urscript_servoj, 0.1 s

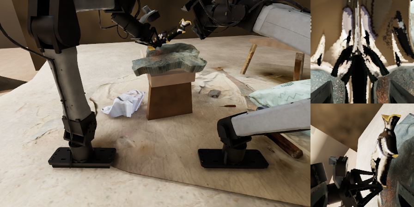R joints 26 40 56 -19 0 55, 249 -111 413, 90 44 -5, 22 -54 -81, 75. L joints -20 88 92 -50 34 22, 347 12 313, 36 -71 -60, -85 -52 11, 59. Camera -406 -11 425, 89 3 -46, 3 -100 -1
servoj([0.4622, 0.6989, 0.9811, -0.3295, 0.0028, 0.9544]) # right
rq_move(60) # right
servoj([-0.3442, 1.5414, 1.6079, -0.8709, 0.5868, 0.3793]) # left
rq_move(103) # left

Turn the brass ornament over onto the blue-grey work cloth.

rq_move(61) # right
servoj([-0.3491, 1.4726, 1.6188, -0.7864, 0.6681, 0.3864]) # left
rq_move(211) # left
